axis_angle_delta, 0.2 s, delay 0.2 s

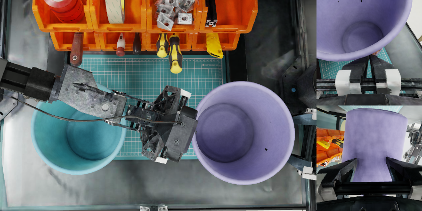R -142 -275 158, 20 96 -22, -97 15 -21, 61. L -129 -81 165, -15 -72 -68, -92 34 -16, 0. Camera -181 4 782, 18 -3 -98, -1 -100 2

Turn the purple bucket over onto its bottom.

right position: -0.3 0.1 -2.2; rotation: -0.97 0.08 -0.25 7.0; gripper: 6.0
left position: 1.3 -1.4 1.0; rotation: -0.06 0.71 0.70 9.3
